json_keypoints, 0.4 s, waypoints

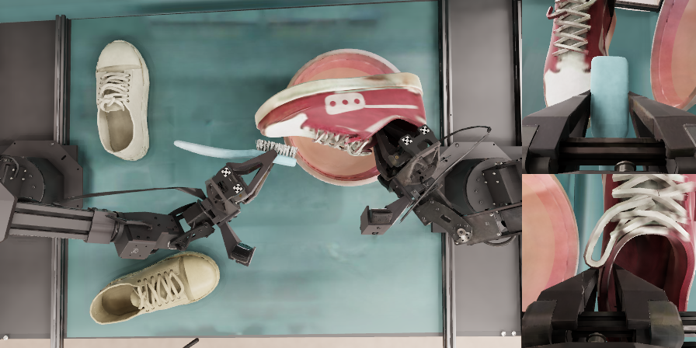R 106 -197 226, 79 52 -32, 34 7 94, 11. L 49 -28 209, 59 -81 2, -7 -8 -99, 31. Camera 4 -9 854, 3 0 -100, 0 -100 0
{"right": {"points": [10.7, -259.0, 265.1, 100.6, -198.1, 211.6, 111.2, -196.0, 241.0]}, "left": {"points": [-21.7, 68.3, 206.7, 47.4, -30.5, 183.9, 51.1, -26.4, 234.4]}}

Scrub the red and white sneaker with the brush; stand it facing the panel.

{"right": {"points": [10.7, -259.0, 265.0, 102.5, -197.7, 216.9, 109.2, -196.4, 235.7]}, "left": {"points": [1.7, 75.0, 222.6, 67.9, -24.5, 207.8, 70.5, -23.7, 227.6]}}
